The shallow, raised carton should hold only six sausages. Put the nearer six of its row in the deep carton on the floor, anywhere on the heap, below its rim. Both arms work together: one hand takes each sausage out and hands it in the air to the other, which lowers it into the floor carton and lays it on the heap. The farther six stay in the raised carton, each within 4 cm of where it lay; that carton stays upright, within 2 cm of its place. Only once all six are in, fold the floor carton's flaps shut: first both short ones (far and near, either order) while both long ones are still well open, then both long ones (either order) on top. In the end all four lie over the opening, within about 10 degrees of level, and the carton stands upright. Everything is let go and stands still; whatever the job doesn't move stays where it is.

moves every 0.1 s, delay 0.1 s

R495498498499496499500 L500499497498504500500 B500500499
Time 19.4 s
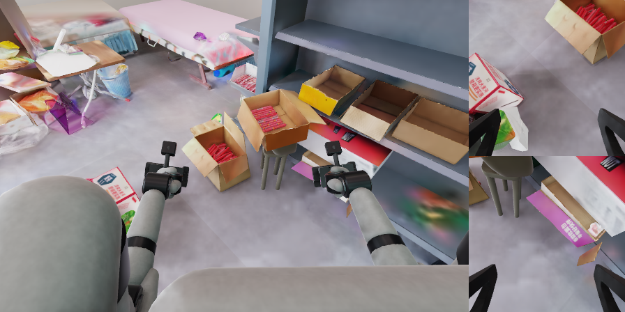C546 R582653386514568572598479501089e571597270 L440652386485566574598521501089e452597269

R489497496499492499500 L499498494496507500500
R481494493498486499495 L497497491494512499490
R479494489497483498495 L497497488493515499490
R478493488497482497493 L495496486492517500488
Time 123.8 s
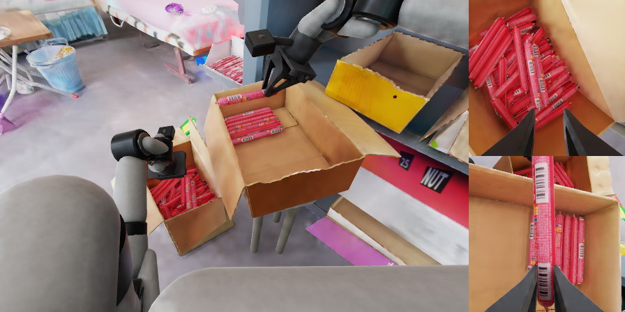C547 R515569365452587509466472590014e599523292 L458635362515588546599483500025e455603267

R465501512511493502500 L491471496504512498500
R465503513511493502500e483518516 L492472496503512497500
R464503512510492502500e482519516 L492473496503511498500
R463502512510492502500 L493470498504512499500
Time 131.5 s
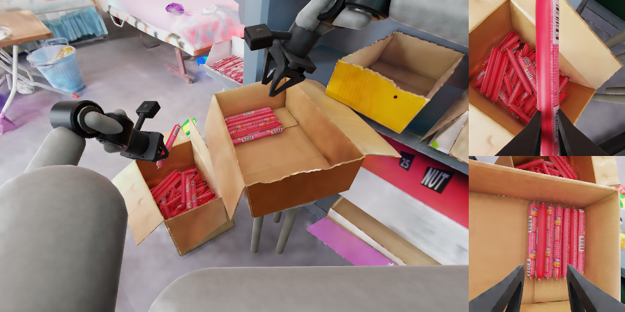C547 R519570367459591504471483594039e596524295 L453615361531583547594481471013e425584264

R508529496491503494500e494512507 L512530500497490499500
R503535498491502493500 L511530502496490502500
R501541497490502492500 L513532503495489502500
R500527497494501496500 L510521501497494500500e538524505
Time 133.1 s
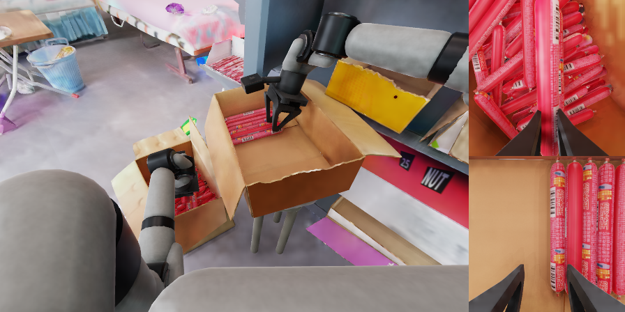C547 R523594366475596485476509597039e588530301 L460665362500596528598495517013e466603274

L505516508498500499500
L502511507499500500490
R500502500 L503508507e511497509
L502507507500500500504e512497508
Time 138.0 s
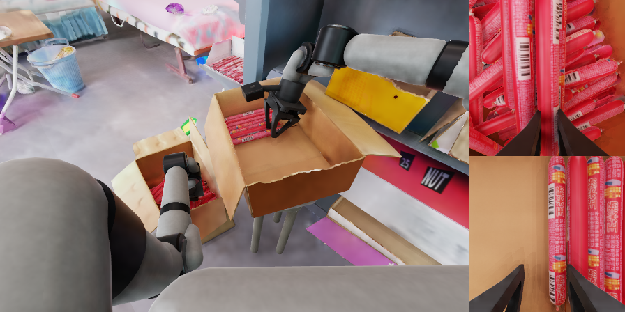C547 R524599366473595486477507597039e589530300 L462677365500598521598496519014e473598283

R502503488
R503503487
R504503488 L500501501500500500490
R503499492
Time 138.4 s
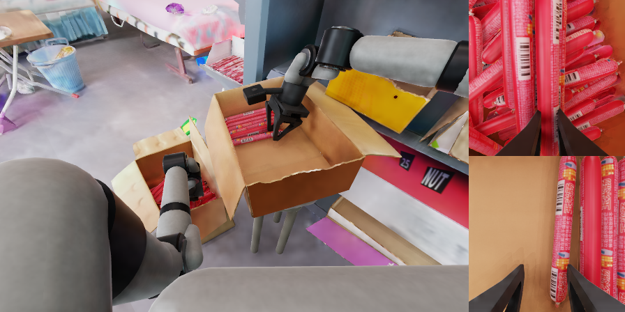C547 R524598362473595487476506597039e591530299 L462677365500598521598496519014e473598283

R501494496 L500501501500500500504
R500494501
R498495505
R498500508
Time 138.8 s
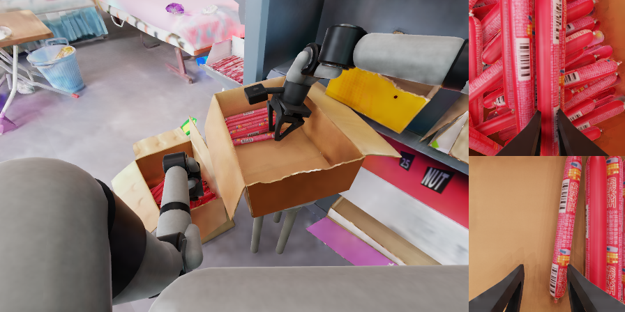C547 R525597361473595487477507597039e592529298 L462677365500598521598496519013e473598283

R497503509
R498503505
R498505501 L500501500500500500490
R499508499 L501501500500500500504
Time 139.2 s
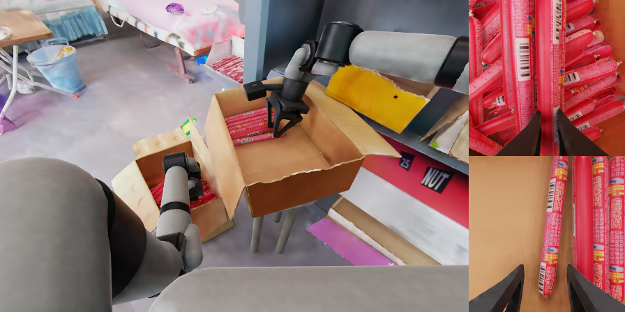C547 R524597364473595487478507597039e590529299 L462677365500598521598496519014e473598284

R500509499
R500508499
R500509500
R500507500 L500501500500500500490
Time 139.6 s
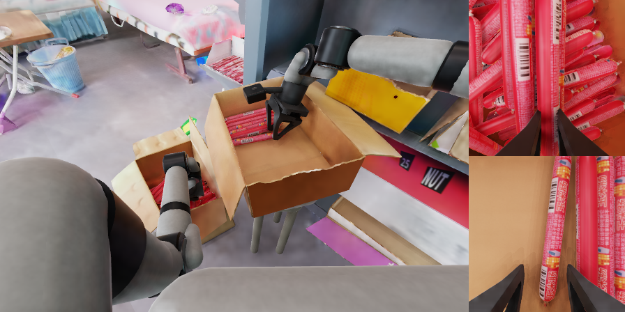C547 R524599364473595486477508597039e590530300 L462677365500598521598496519014e473598284

R500505500
R500503501 L500501500500500500504
R499502501
R499502500
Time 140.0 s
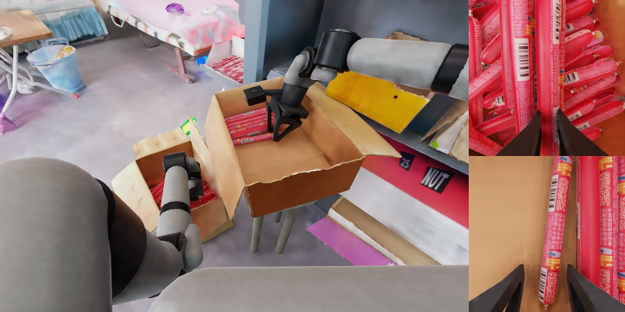C547 R525600364473595486477508597039e590531300 L462677365500598521598496519013e473598284

R499502500
R500502500
L500501499500500500490
hold
L500501500500500500504
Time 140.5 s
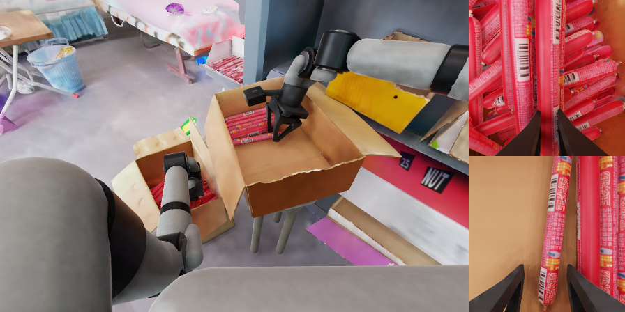C547 R525600364473595486477508597039e590531300 L462677365500598521598496519013e473598284

L499502500
L500502499
L500502499
hold
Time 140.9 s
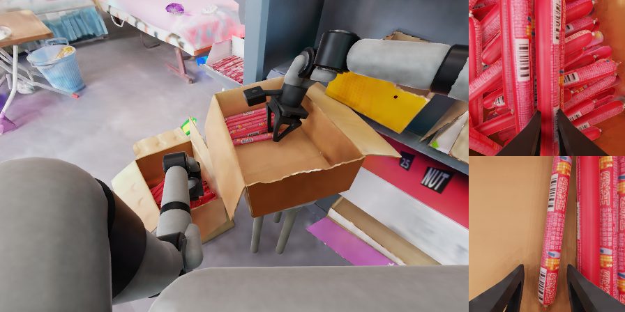C547 R525600364473595486477508597039e590531300 L462677365500598521598496519014e473598284

hold
R500502500 L500501500500500500514
R500503500 L500501500500500500513
R500503500500500500469 L499490499503500500510
R500502500500500500469 L499478499505500499500
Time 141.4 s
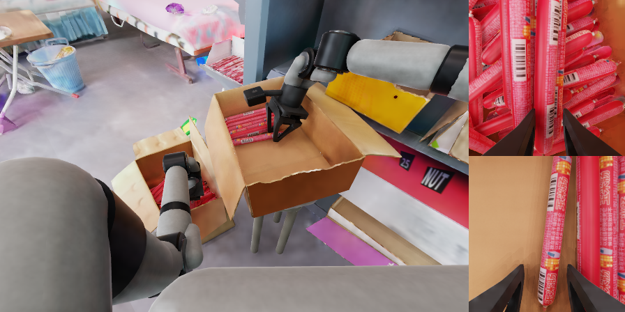C547 R525601364473595486477508597033e590531300 L462676365500598522598495519025e473598283

R501490500500500500482 L501464497507501499500
R503478500500500501493 L500460492507502498500
R504460501504499505494 L499455491508503498500
R502446502508499509494 L497453492509504498500
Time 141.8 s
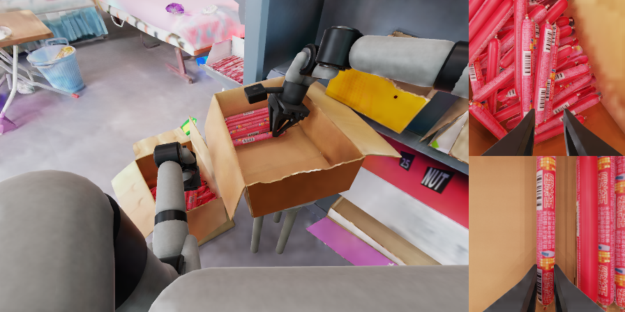C547 R525597364472595487477507597014e591529299 L461659366502594533598492516025e472603275

R500442503511498511490 L496452492509507497500
R498443504512498512490 L493453491508510496500
R488459505512495510504 L489460491506512496500
R478474508513494507500 L480465491505512498500
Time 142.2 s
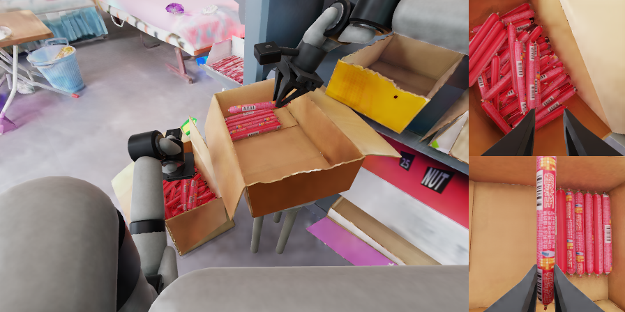C547 R524574366458591500474488596014e598523293 L463639364514588545598483503025e462605269

R476487506510494504500 L481470495505510500500
R470496505510492503500 L489471497504511499500
R466499509511492502490 L492472495504512497500
R464501509510492502490 L488471497504511498500
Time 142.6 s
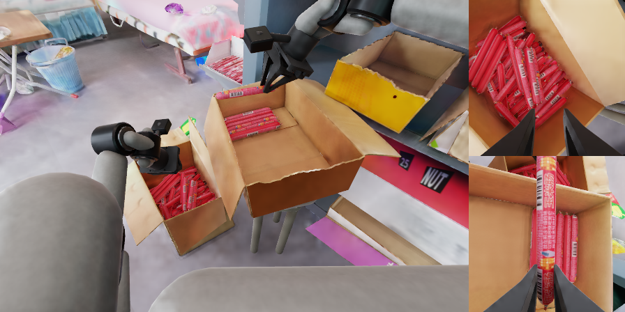C547 R514569369452587510467472590014e596523294 L458627361524585547597480487025e445599265

R463501509511492502504e485516515 L489470498503512499500
R465503511511492502500e484517515 L492467500503513499500
R466504510510493502500 L490464501504512500500
R464502510510492502500 L492463502504512500505e460455501
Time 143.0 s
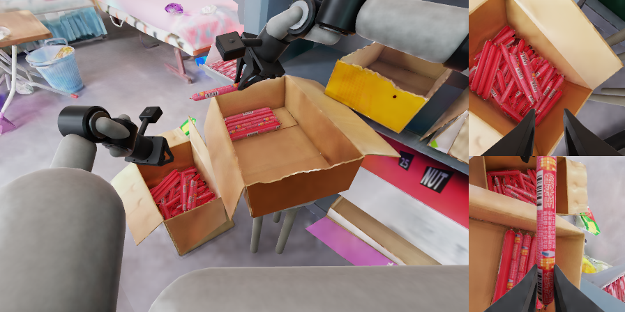C547 R500569373449584518458458580014e590528300 L454616359535583545593477470025e430588264

R464502510511492502490 L494464502502513500505e460447502
R465503509510493502490 L491466503501512502500
R466504508510493501504 L493466504500512503500
R466503510511492501500 L497464504500513502500
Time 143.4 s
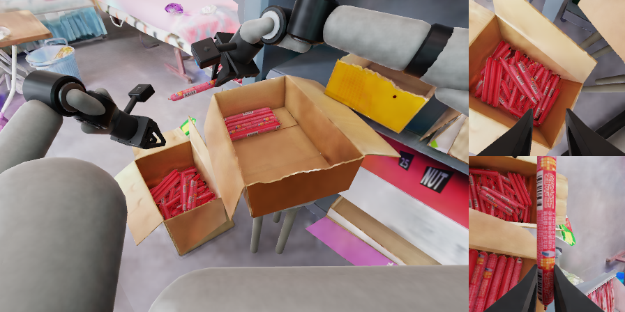C547 R487569377445579525452445568014e583532304 L453602360543581540586477454029e417570265

R466503509510492501500 L494463506501512503500
R472503507507494501500 L492462509501511504507e490441508
R477503505506495501490 L496463508500512504507e496444509
R481502505506496501490 L494459509501511505505
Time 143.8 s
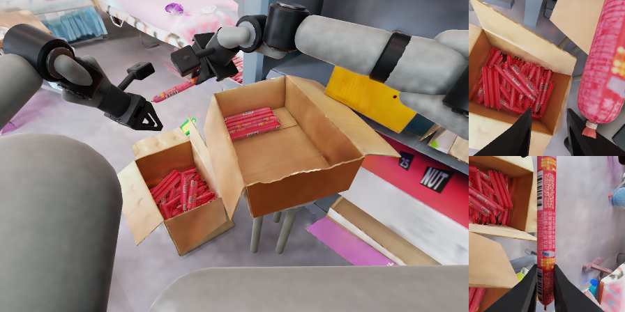C547 R475570380441575530447436555014e575535308 L453590361548583529576477439033e412550269

R489502503503498501504 L495458510502510505505
R496502500 L498465508501509503500
L499473506500508502500
L500477506501507502500
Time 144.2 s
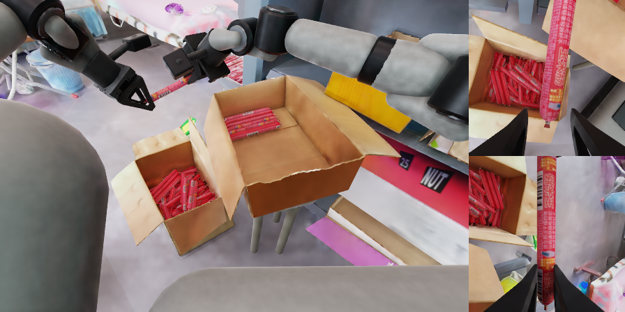C547 R471570381439573531446433551014e572536309 L451576363547585522569481430039e413535272

R501502500500500500490 L503484505501505501500
L503487504501504500500
R500501500500500500504 L502491503500504500500
L501491503500504501500
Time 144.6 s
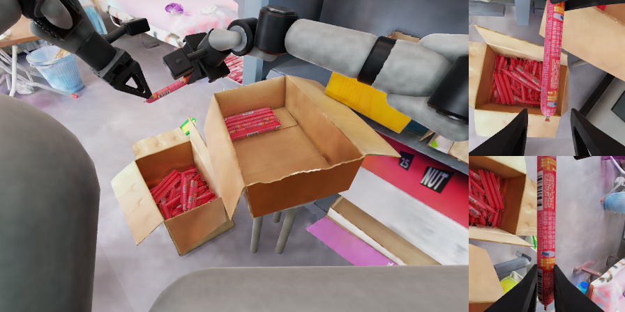C547 R471570381439573531446433551014e572536309 L451570365547586519564482425039e414530273

L502491503501503501500
L502491502501503500500
R500501500500500500490 L502492502500503500500
L501494502500503501500
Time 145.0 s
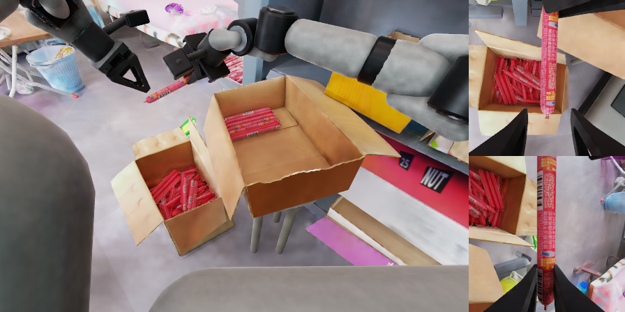C547 R471570381439573531446433551014e572536309 L451567365547587518561482423039e415528274

R500501500500500500504 L502496502
L502498501
hold
hold
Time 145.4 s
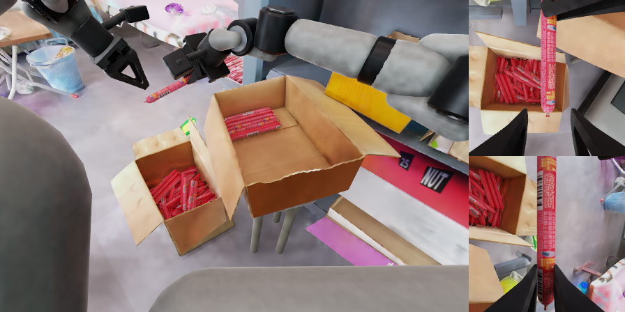C547 R471570381439573531446433551014e572536309 L451565366547587517560483422039e415527275

R500501500500500500490
L501501501
R500501500500500500504
hold
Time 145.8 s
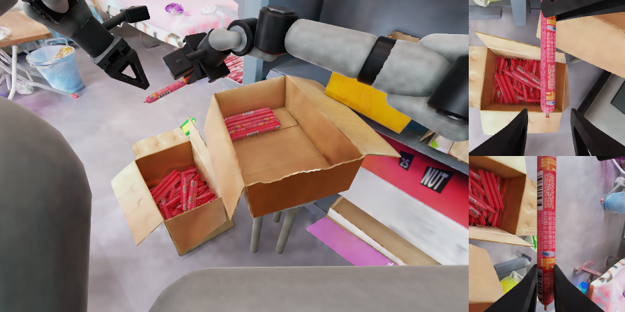C547 R471570381439573531446433551014e572536309 L451565366547587517560483422039e415527275

hold
hold
R500502500500500500490
L505506503
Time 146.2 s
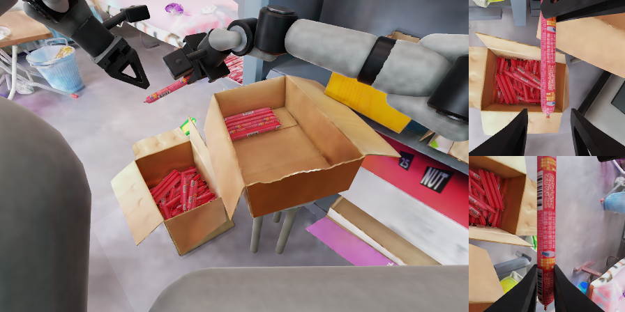C547 R471570381439573531446433551014e572536309 L451565366547587517560483422039e416527275

R500501500500500500504 L510511506
L515519507
L515523508
L512525506
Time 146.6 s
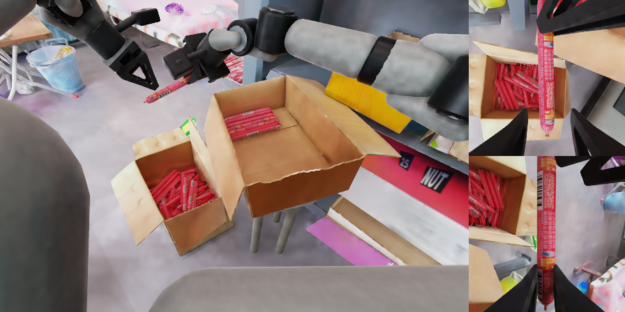C547 R471570381439573531446433551014e572536309 L456568369547586517558484420039e417530278

R500501500500500500490 L510525503
L503516501499498500469
R500501500500500500504 L499508500499498500469
L498505499499499500481
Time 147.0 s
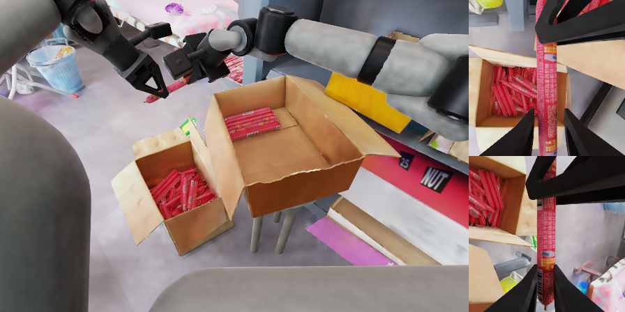C547 R471570381439573531446433551014e572536309 L459574370547586517558483421021e418534280

L499504499499499500493
L499503499500499500494
L499503499500499500494
R500501500500500500518 L498504499
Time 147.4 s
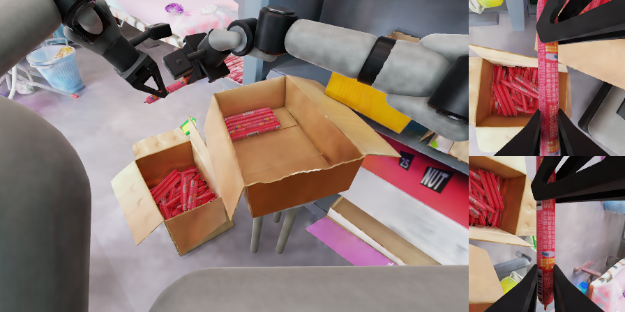C547 R471570381439573531446433551014e572536309 L459574370547586517559483421014e418534280

R500501500500500500518 L499503499
R500501500500500500513 L499502500
hold
hold
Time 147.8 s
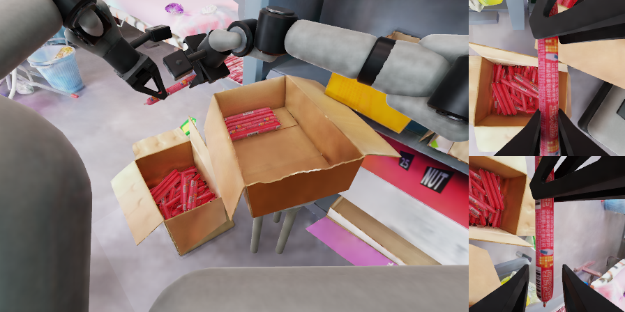C547 R471570381439573531446433551030e572536309 L459575370547587517559483421014e418534280

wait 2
R507493496500500500510
R514484493500500500510
R526481491497503499506 L499508498500497499490
R533482491494506498500 L497516495501493499490
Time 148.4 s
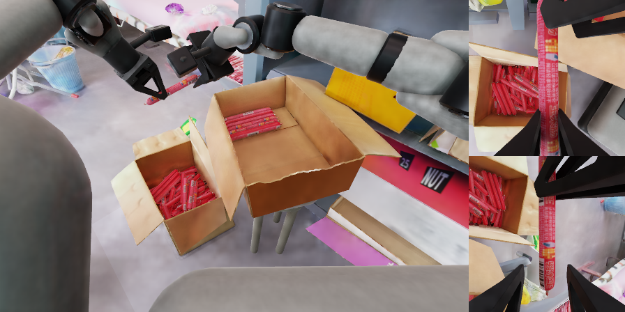C547 R474567379439573530446434552039e576534307 L459575370547586518560483422014e418535280

R530490494494506498500 L496519493500493499490
R530498496491507498500 L493528490499490498490
R532503495488509498500 L492533489501487497490
R527503496490507498500 L493533488499489497490
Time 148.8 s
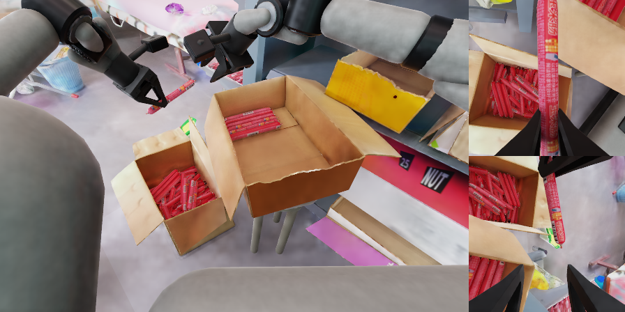C547 R486564376443578527449441563039e583530304 L458581369547584527569484429014e415543277

R526502497491507498500 L494540486497489497490
R528503494489508498500 L494537488500486497490
R526502495490508498500 L498532489501488497490
R528502497490508497500 L503541486498489496490e506540485
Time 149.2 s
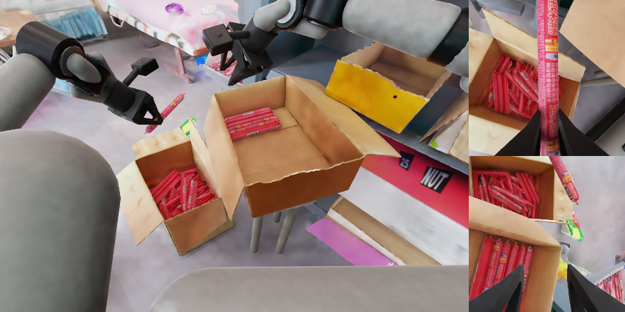C547 R496565375448583521455453576039e588528301 L453592365544582536580483443014e414558271

R528503494489508497500 L502540489499487496490e510541485
R526502495491507498500 L499532493500488498490
R527502495490508498500 L503533495499488498490
R529503493488508498500 L505535495498486499490
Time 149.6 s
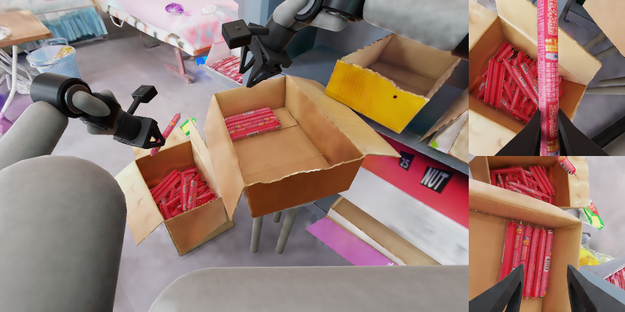C547 R507566373452587514462465586039e592525298 L453606361539582543589480458014e419574265

R526502495490507498500 L506532496498488499490
R528498491493507500500 L510530498498489499490e522528496
R531494485494507502500 L507530501498488501490e525526499
R535493483494508502500 L509531502497488501490
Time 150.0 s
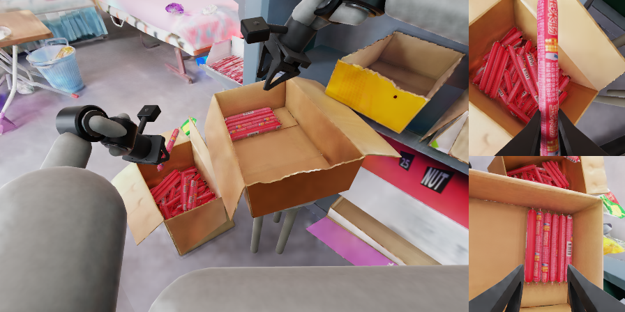C547 R517566370453588507470477592039e596523294 L453618360529583547595481476014e429588264

R531491481498507503500e526496474 L511534502496488502490
R527489477501505505500e528496468 L512533503496488503490
R526488476503504506500 L512532504496489502490
R527490477503504505500 L513534504495489501490
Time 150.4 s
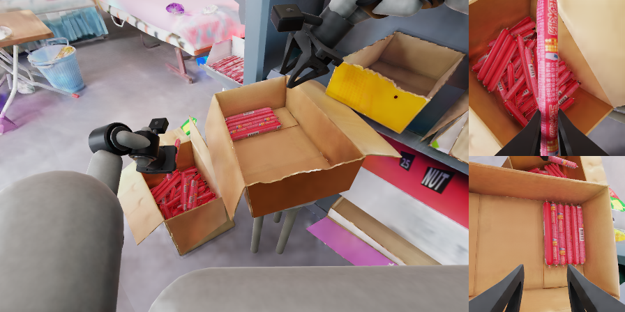C547 R528560362449585509478476595039e606519283 L456630362517586547599484493014e443598266

R524488476504502506500 L511537504494489503490e545516509
R521485476505502506500 L513538503493490503490
R519490481504502505500 L512538503493493501490
R515493485503502503500 L509537504493495501490
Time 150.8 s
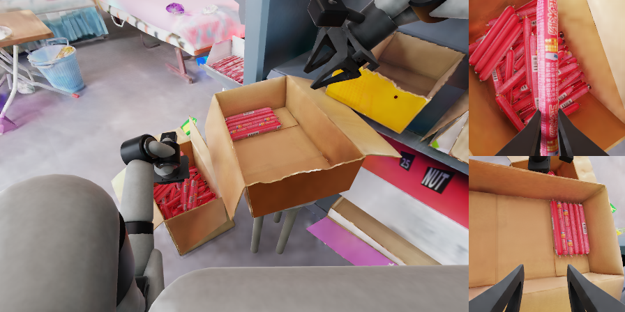C547 R536555353442580516483469594039e613514268 L459645363507591541599489509014e460604269

R512494487502502503500 L503536505494495502490e520499512
R507496490 L504519508498497502490e518500510
R503500496 L507518509498498499490
R499502498 L503521509497499500490
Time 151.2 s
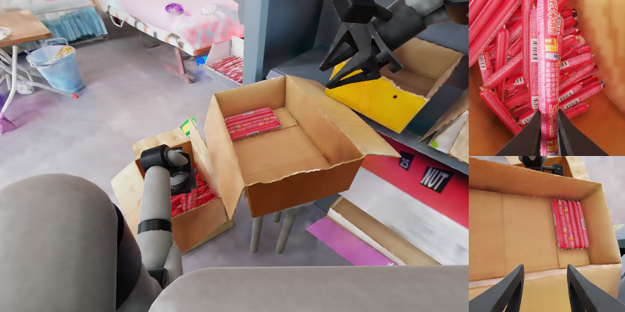C547 R541552349440578519486466593039e615510260 L460658362502595532598492516014e466604272

R498502498 L502525505495499501490
R498502498 L502518506497499501490e510495513
R498502498 L504510509499500500504e512497511
R498501499 L504507509500500499490
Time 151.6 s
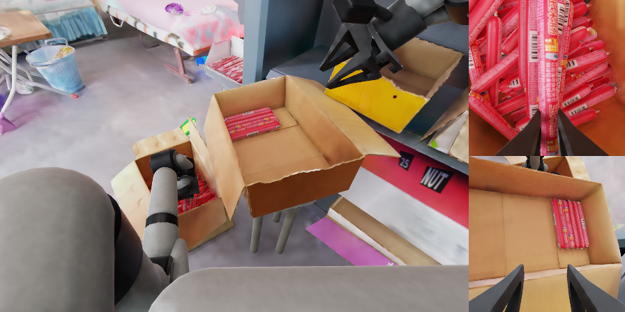C547 R541552349440578519486466593039e615510260 L460668362501597524598495518014e468602276

L501507508500500500495
L500507506500500500495
L500505506500500500495
L500504506e509497508
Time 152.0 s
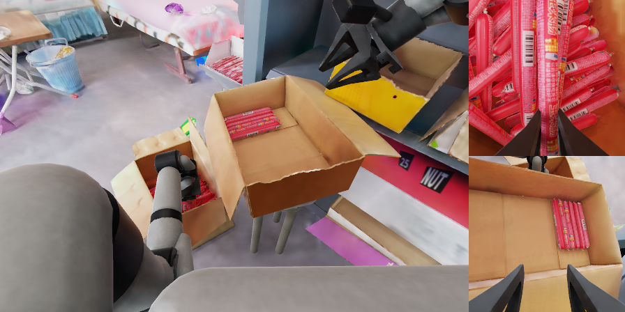C547 R540552349440578519486466593039e615510260 L461672362501598522598495518014e469601279

L500504507500499500490e510497508
L504506506
L504504505
L501500505
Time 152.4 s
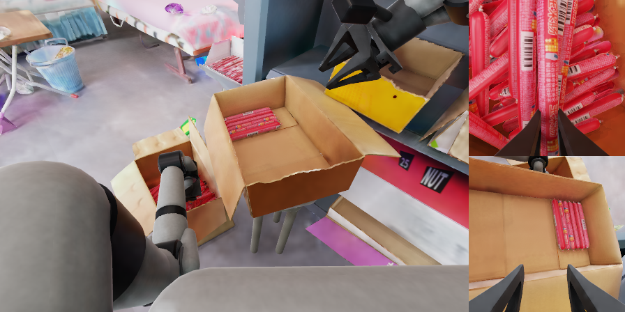C547 R540552349440578519486466593039e615510260 L461674363501598521598495519014e471600281

L500498505
L500498505
L500498505
L500499505
L500499504
L500499503
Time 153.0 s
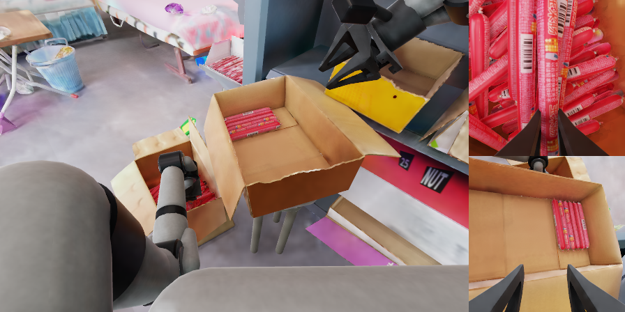C547 R540552349440578519486466593039e615510260 L461674364501598521598495519014e472599281

hold
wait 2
L500501501500500500514
L500501500499500500513
L500501500499500500512
